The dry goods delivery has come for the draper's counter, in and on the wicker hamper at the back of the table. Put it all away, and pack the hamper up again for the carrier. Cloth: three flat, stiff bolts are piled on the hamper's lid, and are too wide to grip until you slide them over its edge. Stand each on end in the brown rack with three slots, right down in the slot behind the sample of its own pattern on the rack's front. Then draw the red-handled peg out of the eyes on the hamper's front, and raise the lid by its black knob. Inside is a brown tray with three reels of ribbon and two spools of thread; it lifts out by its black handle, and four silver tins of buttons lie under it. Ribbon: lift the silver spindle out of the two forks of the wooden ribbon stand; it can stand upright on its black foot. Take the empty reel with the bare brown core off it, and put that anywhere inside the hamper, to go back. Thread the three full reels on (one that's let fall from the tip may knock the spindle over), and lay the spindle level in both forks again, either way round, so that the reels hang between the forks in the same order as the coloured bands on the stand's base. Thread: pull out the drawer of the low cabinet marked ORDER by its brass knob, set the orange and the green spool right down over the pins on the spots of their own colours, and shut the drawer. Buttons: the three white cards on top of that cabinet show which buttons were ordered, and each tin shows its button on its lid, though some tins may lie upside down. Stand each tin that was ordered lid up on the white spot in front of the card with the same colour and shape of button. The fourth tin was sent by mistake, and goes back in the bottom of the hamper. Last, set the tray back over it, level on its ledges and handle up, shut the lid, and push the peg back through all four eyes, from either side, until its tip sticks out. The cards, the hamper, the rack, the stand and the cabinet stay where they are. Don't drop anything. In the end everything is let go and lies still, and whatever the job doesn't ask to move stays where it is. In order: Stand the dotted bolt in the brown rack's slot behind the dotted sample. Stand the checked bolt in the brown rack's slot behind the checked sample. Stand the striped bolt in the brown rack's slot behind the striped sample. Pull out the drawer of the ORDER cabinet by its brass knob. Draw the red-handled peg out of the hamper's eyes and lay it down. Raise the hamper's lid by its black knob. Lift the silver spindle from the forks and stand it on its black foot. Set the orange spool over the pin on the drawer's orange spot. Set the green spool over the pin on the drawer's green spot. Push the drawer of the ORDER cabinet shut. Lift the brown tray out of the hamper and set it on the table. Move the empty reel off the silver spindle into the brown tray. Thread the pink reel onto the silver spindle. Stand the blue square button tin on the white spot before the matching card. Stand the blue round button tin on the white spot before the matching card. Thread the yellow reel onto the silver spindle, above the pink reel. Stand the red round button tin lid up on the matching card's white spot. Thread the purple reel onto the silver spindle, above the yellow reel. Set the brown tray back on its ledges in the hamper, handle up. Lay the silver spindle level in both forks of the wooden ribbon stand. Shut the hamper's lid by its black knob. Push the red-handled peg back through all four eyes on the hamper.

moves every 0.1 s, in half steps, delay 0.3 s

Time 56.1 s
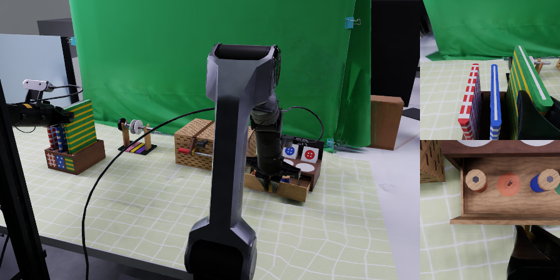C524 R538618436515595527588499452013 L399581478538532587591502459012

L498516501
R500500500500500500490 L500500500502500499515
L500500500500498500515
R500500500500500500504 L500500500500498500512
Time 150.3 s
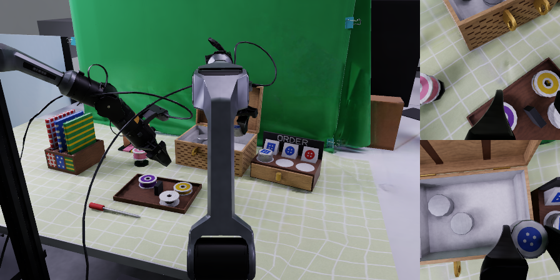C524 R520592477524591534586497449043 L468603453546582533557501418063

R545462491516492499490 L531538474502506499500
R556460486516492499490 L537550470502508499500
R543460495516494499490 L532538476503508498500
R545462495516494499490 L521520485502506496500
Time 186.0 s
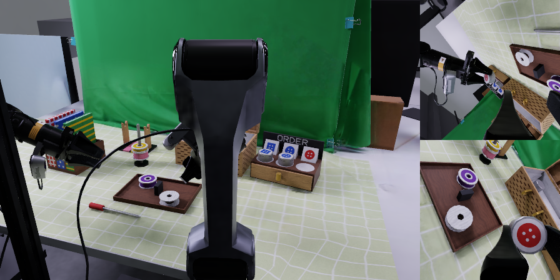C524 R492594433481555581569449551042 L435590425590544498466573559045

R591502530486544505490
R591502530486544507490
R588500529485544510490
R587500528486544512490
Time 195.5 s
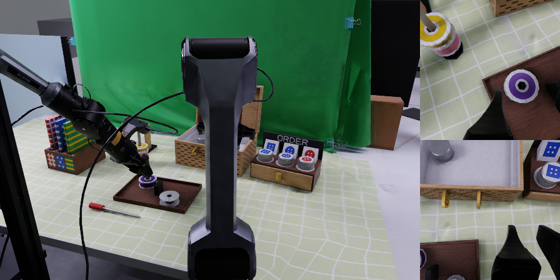C524 R512595449521586547592499461030 L452611451537582543573503431065

L506494501
L504494502
L504494502
L504496502
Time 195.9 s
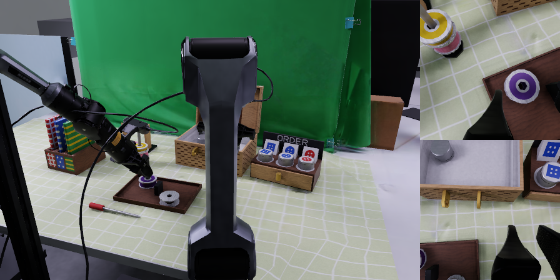C524 R512595449521586547592499461030 L452611451537583543574502432065

L501496502
L501496502
hold
hold
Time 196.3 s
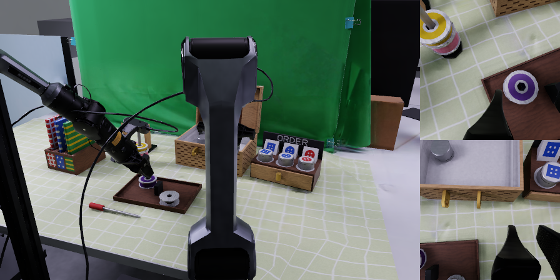C524 R512595449521586547592499461030 L453611451538582542574501432065

L507518507
L512540514503502501500
L516558516501502502495
L516566516499502503495
L510546510
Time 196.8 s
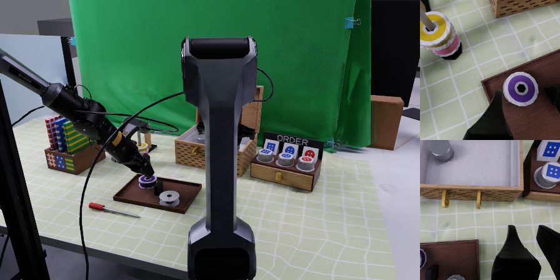C524 R512595449521586547592499461030 L454612452538582543574501432065

L505524504
L501508502
L500504500
L497506499
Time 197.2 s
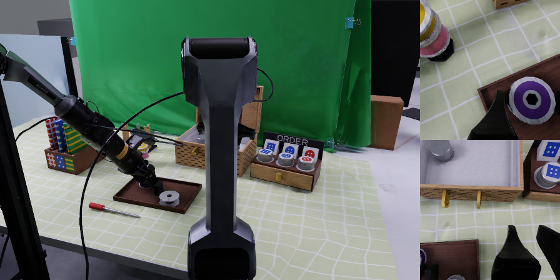C524 R512595449521586547592499461030 L456620454538582543573502431061

L497506499498498501500
L497506499498498501460
L497504499500498500460
L497502499500498500460
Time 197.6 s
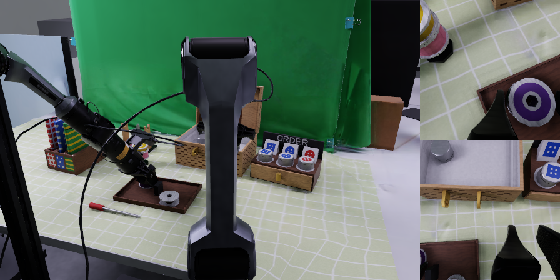C524 R512595449521586547592499461030 L456620454539582543573501431061

L497502499500498500460
L497502499501500502460
L496472498
L494442499
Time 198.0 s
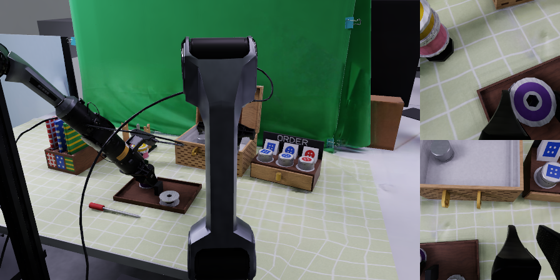C524 R512595449521586547592499461030 L456621455539582543574501432050

L488412508
L484392519
L466396538
L448406555
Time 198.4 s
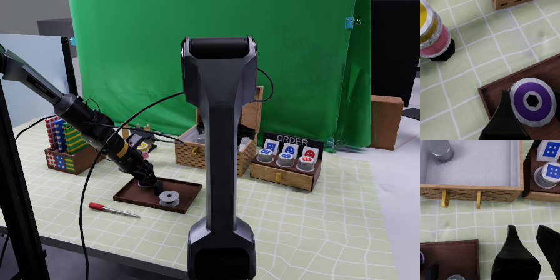C524 R512595449521586547592499461030 L455617454538582542573502432050

L438416565
L439418566
L439418566
L439416566
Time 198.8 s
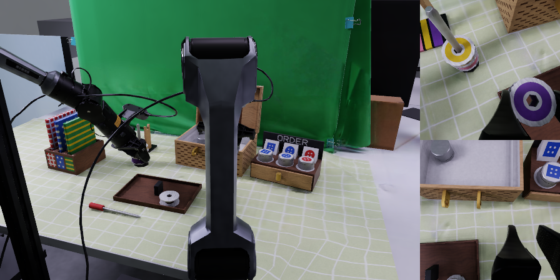C524 R512595449521586547592499461030 L449603461537583543574502432050

L461434553
L483454536
L498470521502500496490
L503478515
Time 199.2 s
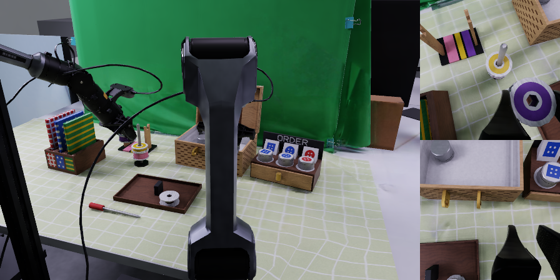C524 R512595449521586547592499461030 L439592473536583542574502433050

L503484515
L503486515
L503488515
L502488513
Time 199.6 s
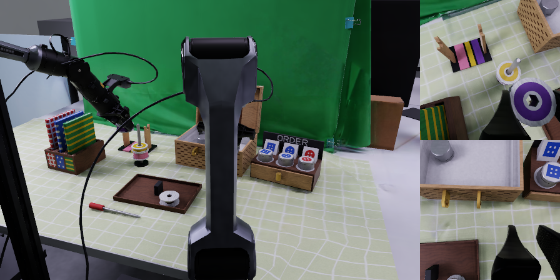C524 R512595449521586547592499461030 L438588478537582543574502433050

L503492508
L502494503
L504494499
L504494499
